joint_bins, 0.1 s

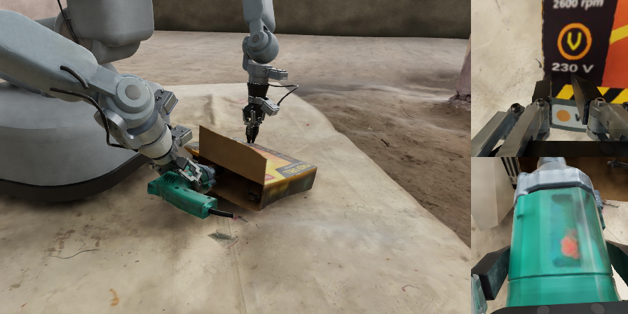R joints -66 33 -9 96 7 -11 -42, 275 -195 118, 9 53 -84, 98 -20 -3, 88. L joints -11 -51 97 -92 -125 31 -29, 337 170 105, -7 -10 -99, -34 -93 12, 21. Camera 627 -885 532, -28 87 -41, 95 31 0

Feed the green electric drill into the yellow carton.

128 128 128 128 128 128 128 167 129 127 128 129 128 128 128 50
